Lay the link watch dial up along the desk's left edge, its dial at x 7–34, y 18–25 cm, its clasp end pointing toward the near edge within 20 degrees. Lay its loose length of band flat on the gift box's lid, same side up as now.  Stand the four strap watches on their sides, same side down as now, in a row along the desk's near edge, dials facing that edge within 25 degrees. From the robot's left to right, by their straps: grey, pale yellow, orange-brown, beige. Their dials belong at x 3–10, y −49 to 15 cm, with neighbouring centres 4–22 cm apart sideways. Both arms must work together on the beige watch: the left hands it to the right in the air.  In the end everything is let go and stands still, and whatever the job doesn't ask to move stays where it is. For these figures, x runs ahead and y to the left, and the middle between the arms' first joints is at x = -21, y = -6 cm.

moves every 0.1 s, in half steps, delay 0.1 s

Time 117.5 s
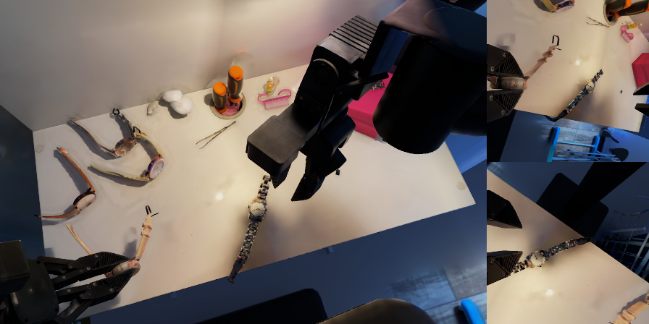C570 R518647292486595471426509566029e608591291 L456656263565569531552490415016e400608160

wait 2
L517498507500504500490
L534500514500508500490
L553500520502514500490
L563500525502518502490
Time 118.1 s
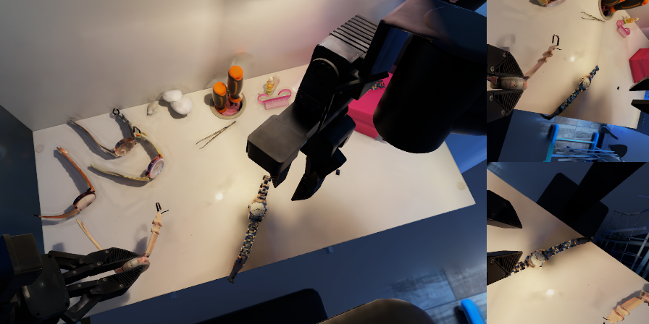C570 R518647293486595471426509566029e608591291 L461655264567569529549489414016e397607165

L543500520502514502490
L539498523501514504490
L554500526500514502490
L542498528503516507490
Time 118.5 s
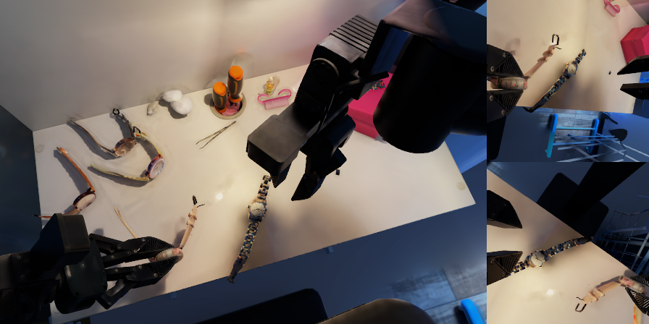C570 R518647293486595471426509566029e608591291 L473656267570568522540488409016e390603180

L552492538506516503490e520582581
L570484543507516497490
L565484536505514497490
L563488534504514499490
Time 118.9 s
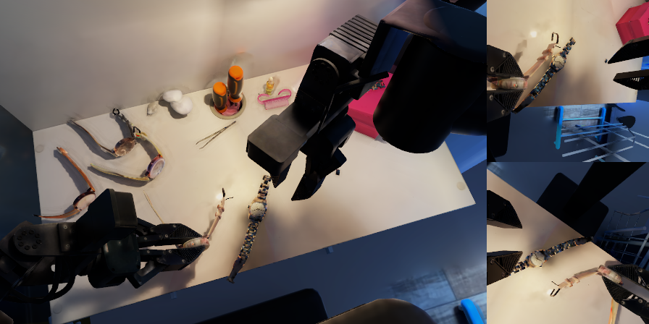C570 R518647293486595471426509566029e608591291 L484657272570570514530488405015e392614197

L567492534504516499490
L564492528502516498490
L553494524502512500490
L545496522502510500490
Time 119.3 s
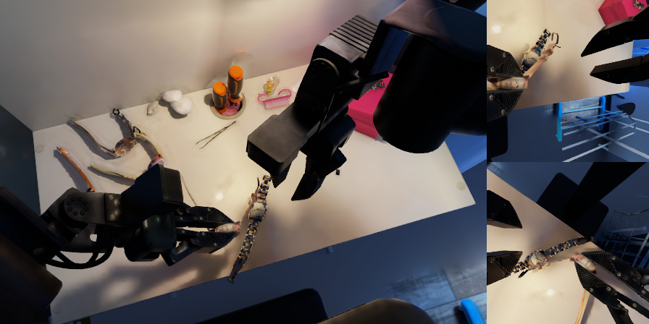C570 R518647293486595471426509566029e608591291 L496656278572569507520490403015e399622212

L538498517500510500490
L530500513500508500490
L523500510
L517500507500504500490
